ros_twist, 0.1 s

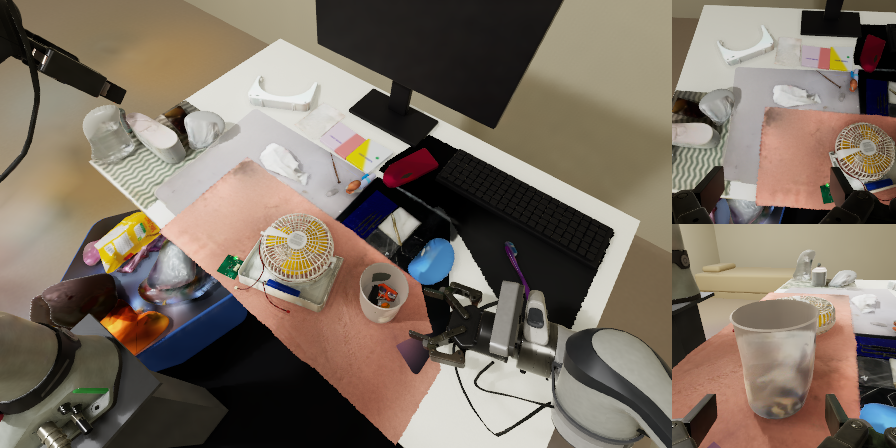R 458 -150 62, -18 93 -32, 98 18 -1, 88. L 351 365 409, 51 0 -86, 2 -100 1, 88. Camera 208 -137 715, 42 30 -86, 58 -81 0

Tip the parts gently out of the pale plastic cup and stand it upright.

right_twist: {linear: {x: 0.000, y: 0.000, z: 0.000}, angular: {x: 0.00, y: 0.00, z: 0.00}}
right_gripper: {position: 0.088}
left_twist: {linear: {x: 0.000, y: 0.000, z: 0.000}, angular: {x: 0.00, y: 0.00, z: 0.00}}
left_gripper: {position: 0.088}
